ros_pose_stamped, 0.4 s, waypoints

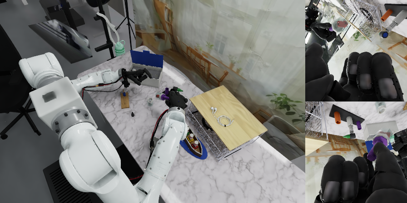R 446 -50 261, -2 85 -53, -97 -15 -20, 13, tips 8 -129 190, 20 -144 183, 11 -119 114, 15 -111 103, 21 -115 96. L 429 141 241, -3 -99 -10, 98 -4 17, 60, tips -48 119 204, -38 186 204, -11 118 119, -7 114 105, 2 117 92. Camera 42 -428 964, 37 47 -80, 79 -61 0
right_pose: {position: {x: 0.4460, y: -0.0502, z: 0.2611}, orientation: {x: -0.694, y: 0.531, z: 0.306, w: 0.378}}
right_gripper: {position: 0.0135}
right_thumb: {thumb_x: 0.0076, thumb_y: -0.1290, thumb_z: 0.1905}
right_index: {index_x: 0.0198, index_y: -0.1438, index_z: 0.1828}
right_middle: {middle_x: 0.0106, middle_y: -0.1191, middle_z: 0.1136}
right_ring: {ring_x: 0.0149, ring_y: -0.1109, ring_z: 0.1030}
right_little: {little_x: 0.0208, little_y: -0.1146, little_z: 0.0961}
left_pose: {position: {x: 0.4288, y: 0.1408, z: 0.2415}, orientation: {x: 0.573, y: 0.470, z: -0.439, w: 0.508}}
left_gripper: {position: 0.0597}
left_thumb: {thumb_x: -0.0485, thumb_y: 0.1187, thumb_z: 0.2044}
left_index: {index_x: -0.0380, index_y: 0.1864, index_z: 0.2038}
left_middle: {middle_x: -0.0112, middle_y: 0.1180, middle_z: 0.1189}
left_ring: {ring_x: -0.0072, ring_y: 0.1144, ring_z: 0.1052}
left_little: {little_x: 0.0020, little_y: 0.1172, little_z: 0.0921}

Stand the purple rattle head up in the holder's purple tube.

right_pose: {position: {x: 0.4393, y: -0.0305, z: 0.2439}, orientation: {x: -0.621, y: 0.494, z: 0.387, w: 0.469}}
right_gripper: {position: 0.0000}
right_thumb: {thumb_x: 0.0068, thumb_y: -0.1293, thumb_z: 0.1906}
right_index: {index_x: 0.0196, index_y: -0.1446, index_z: 0.1836}
right_ring: {ring_x: 0.0147, ring_y: -0.1110, ring_z: 0.1028}
right_little: {little_x: 0.0207, little_y: -0.1147, little_z: 0.0961}
left_pose: {position: {x: 0.4286, y: 0.1406, z: 0.2415}, orientation: {x: 0.573, y: 0.469, z: -0.439, w: 0.508}}
left_gripper: {position: 0.0622}
left_thumb: {thumb_x: -0.0477, thumb_y: 0.1190, thumb_z: 0.2045}
left_index: {index_x: -0.0374, index_y: 0.1857, index_z: 0.2038}
left_little: {little_x: 0.0019, little_y: 0.1173, little_z: 0.0920}
